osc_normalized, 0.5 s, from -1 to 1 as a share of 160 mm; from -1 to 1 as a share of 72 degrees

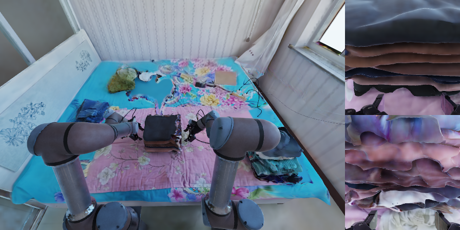R 540 -65 53, 2 62 -79, 100 -3 -1, 88. L 552 269 66, -2 -62 -79, -100 3 1, 88. Camera -113 25 985, 69 0 -72, -2 -100 -2

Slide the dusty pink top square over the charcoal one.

[-0.003, -0.072, 0.357, 0.000, 0.000, 0.000, -1.00, 0.001, 0.073, 0.332, 0.000, 0.000, 0.000, -1.00]
